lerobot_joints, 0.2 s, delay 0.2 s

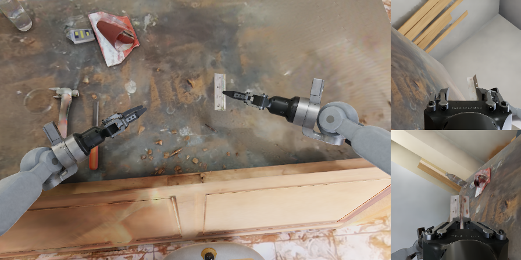R joints -26 34 -39 91 110 -17 -27, 524 -68 177, 44 88 -15, 38 -34 -86, 7. L joints 33 -25 44 -80 -109 3 54, 505 167 163, 48 -88 2, -54 -28 80, 56. Camera 106 58 973, 37 -4 -93, -10 -100 0
{"right_j1.pos": -26.4, "right_j2.pos": 33.7, "right_j3.pos": -39.3, "right_j4.pos": 91.1, "right_j5.pos": 110.1, "right_j6.pos": -17.4, "right_j7.pos": -26.8, "right_grip.pos": 7, "left_j1.pos": 32.6, "left_j2.pos": -24.6, "left_j3.pos": 44.3, "left_j4.pos": -79.8, "left_j5.pos": -108.9, "left_j6.pos": 3.2, "left_j7.pos": 54.2, "left_grip.pos": 55}

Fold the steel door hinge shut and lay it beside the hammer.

{"right_j1.pos": -28.6, "right_j2.pos": 42.1, "right_j3.pos": -37.0, "right_j4.pos": 84.2, "right_j5.pos": 102.3, "right_j6.pos": -15.9, "right_j7.pos": -37.7, "right_grip.pos": 0, "left_j1.pos": 34.0, "left_j2.pos": -30.3, "left_j3.pos": 43.8, "left_j4.pos": -75.9, "left_j5.pos": -110.6, "left_j6.pos": 1.3, "left_j7.pos": 61.3, "left_grip.pos": 56}
